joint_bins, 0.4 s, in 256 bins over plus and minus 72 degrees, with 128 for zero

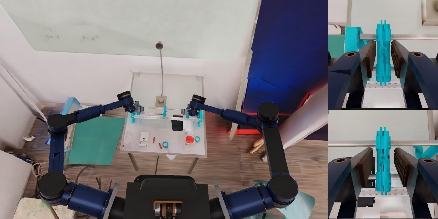R joints -6 72 -64 64 60 75, 601 -151 103, 50 -3 -87, -5 -100 1, 29. L joints 8 63 -69 114 -54 114, 615 195 104, 50 -2 -87, -4 -100 0, 21. Camera -89 18 1334, 50 0 -87, 1 -100 1

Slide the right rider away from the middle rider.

128 128 128 128 128 128 51 128 128 128 128 128 128 54
